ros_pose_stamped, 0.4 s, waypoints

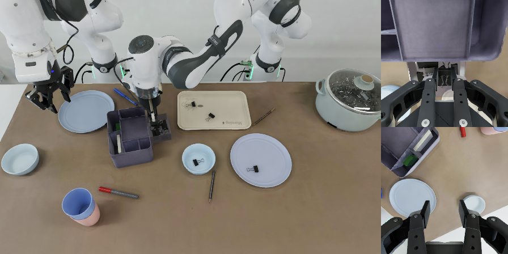R 529 -385 292, 1 -6 -100, 84 -53 4, 48. L 450 -137 99, 0 0 -100, -98 -19 0, 24. Camera 1041 -33 886, -58 3 -81, 3 100 2
right_pose: {position: {x: 0.5292, y: -0.3851, z: 0.2917}, orientation: {x: 0.876, y: 0.482, z: -0.011, w: 0.027}}
right_gripper: {position: 0.0484}
left_pose: {position: {x: 0.4501, y: -0.1374, z: 0.0990}, orientation: {x: -0.772, y: 0.635, z: 0.001, w: 0.000}}
left_gripper: {position: 0.0240}

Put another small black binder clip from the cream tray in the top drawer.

right_pose: {position: {x: 0.5290, y: -0.3851, z: 0.2916}, orientation: {x: 0.876, y: 0.481, z: -0.011, w: 0.027}}
right_gripper: {position: 0.0490}
left_pose: {position: {x: 0.4559, y: -0.1406, z: 0.0895}, orientation: {x: -0.776, y: 0.631, z: 0.003, w: -0.002}}
left_gripper: {position: 0.0004}
